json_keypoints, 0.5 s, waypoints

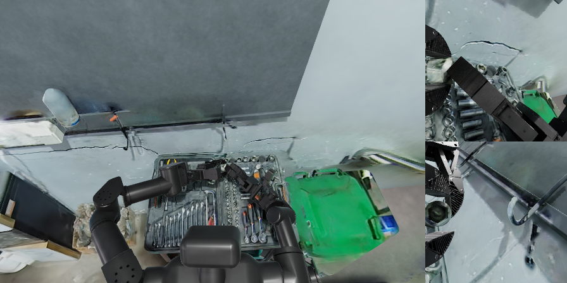R 542 -104 349, 73 68 6, 52 -51 -69, 48. L 545 -74 336, 46 -69 -55, -82 -8 -57, 37. Camera -85 -8 1469, 57 -1 -82, -4 -100 -1
{"right": {"points": [453.8, -185.1, 341.6, 524.0, -86.6, 371.9, 559.5, -121.0, 325.3]}, "left": {"points": [489.9, 8.9, 402.6, 521.8, -76.8, 319.8, 568.2, -72.1, 352.4]}}

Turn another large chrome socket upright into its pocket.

{"right": {"points": [454.0, -182.3, 339.7, 530.0, -89.6, 362.3, 553.6, -112.2, 331.8]}, "left": {"points": [490.0, 9.0, 402.6, 526.6, -76.3, 323.2, 563.4, -72.5, 349.0]}}
